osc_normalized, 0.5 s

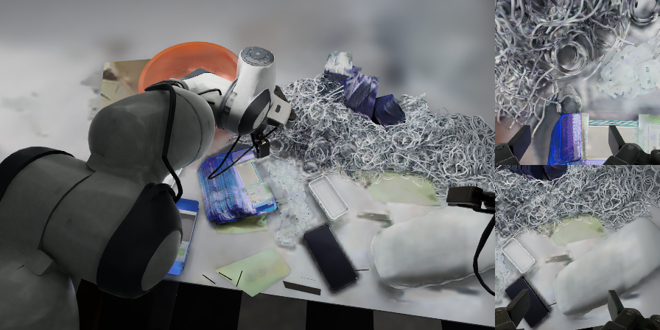R 399 -361 345, 33 -6 -94, -17 -98 0, 88. L 644 71 78, 0 0 -100, -86 -51 0, 88. Camera 152 30 898, 46 6 -89, 12 -99 0

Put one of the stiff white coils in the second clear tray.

[0.000, 0.000, 0.000, 0.000, 0.000, 0.000, -0.99, 0.002, 0.000, -0.014, 0.000, 0.000, 0.000, -1.00]
